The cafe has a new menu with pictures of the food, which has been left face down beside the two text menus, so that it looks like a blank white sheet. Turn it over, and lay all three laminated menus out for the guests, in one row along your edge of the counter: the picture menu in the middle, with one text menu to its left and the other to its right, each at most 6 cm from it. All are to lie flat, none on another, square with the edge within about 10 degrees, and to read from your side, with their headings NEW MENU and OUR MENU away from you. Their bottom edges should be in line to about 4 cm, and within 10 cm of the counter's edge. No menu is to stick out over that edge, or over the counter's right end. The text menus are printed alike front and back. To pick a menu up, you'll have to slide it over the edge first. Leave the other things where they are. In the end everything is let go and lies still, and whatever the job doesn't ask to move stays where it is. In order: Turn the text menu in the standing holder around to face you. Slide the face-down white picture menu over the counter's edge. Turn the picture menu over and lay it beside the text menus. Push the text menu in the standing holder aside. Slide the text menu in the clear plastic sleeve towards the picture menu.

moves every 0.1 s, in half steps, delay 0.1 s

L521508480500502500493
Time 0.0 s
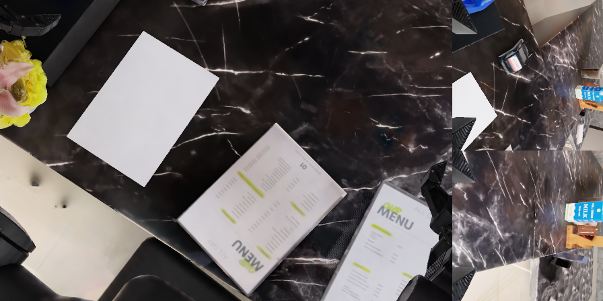C577 R613754299543557570586496449103e536715185 L425726375575559531539498408104e397708273

L541518460502504499493
L536520463499504498494e488506458
Re526494481 L536520463499504498487e480502456
Re531492478 L537524453499506503489
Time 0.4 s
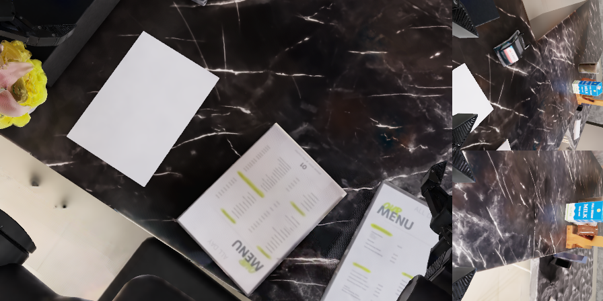C577 R612754299543557570586497449103e537715185 L431728369576557530538498407096e398710268

R505500497 L552528444500506500492
R497500502 L533520463
L533518465499504498489e484496463
Re527492483 L540520458502506499489e480494456
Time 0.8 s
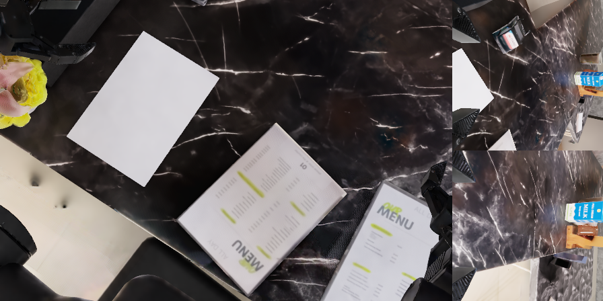C577 R613754299543557570586496450103e540714183 L439731362578556528535498406086e398712260

Re531490481 L548528442498508501491
R503500498 L534520460
L536518463500504500489
L542520457502504499489e492496458
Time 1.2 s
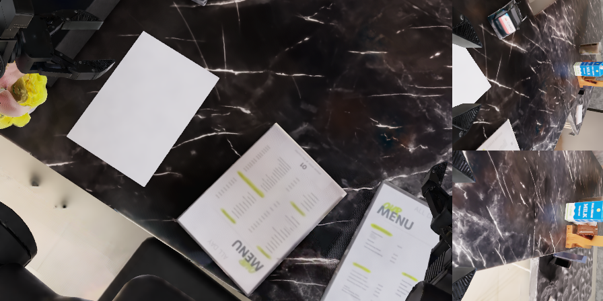C577 R613754299544557570586496449103e543713181 L447735353579556526531499405074e397711252

L553524446501506497492e488492451
Re522492486 L531522459
Re522492486 L533520458499506498489
R503500498 L541520453502506499490
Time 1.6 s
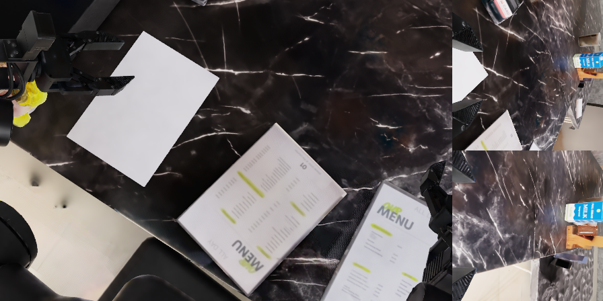C577 R613754299543557570586497449103e544713180 L455738346580555524529499404065e396711245

L549526443499506498492e481484458
L532518461e465478475
L526522455498506501490
L535524450501506502490
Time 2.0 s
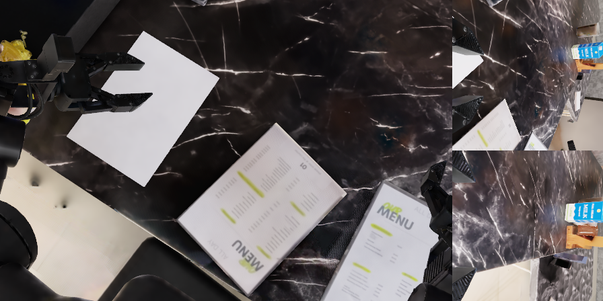C577 R613754299543557570586496450103e545712180 L462742338581554521526499403056e393709240

Re516494492 L546528438500506500492e481480465
Re518492491 L530518458e465476482
R483506503500492500489 L524522452499506498491
R459514509503486501489 L530526446502506499492
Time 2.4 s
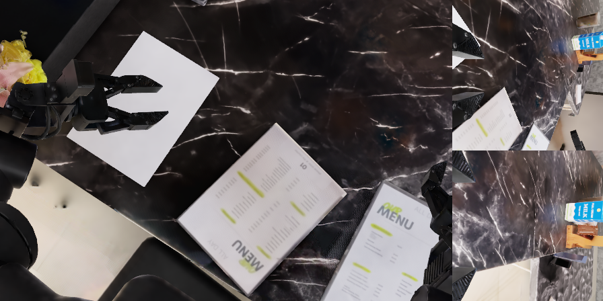C577 R612754299543557570587496450103e547712178 L469746329582553520523500403046e390706235

R448522507503484501490 L538534436499506498494e476478477
R462518503500490500495 L525522456e465474496
R455518504500486500484 L519524451498506501492
R439520512501480502485 L526526444500506500492
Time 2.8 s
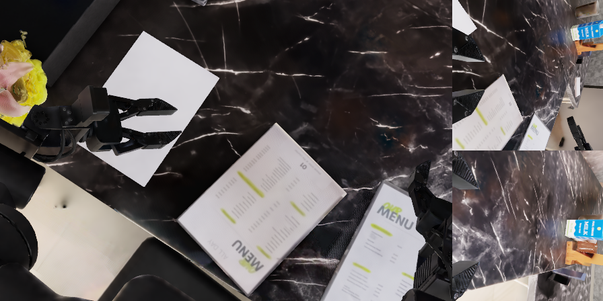C577 R604757301536555575591497459091e547712175 L475750320584552517520500402039e386702231

R426530511501476502488 L534530434499506498494e480480487
R451522505501486502495 L522522456e472478504
R452524502501486502484 L514528451497506499493
R440522509503480501485 L519530443499506498493
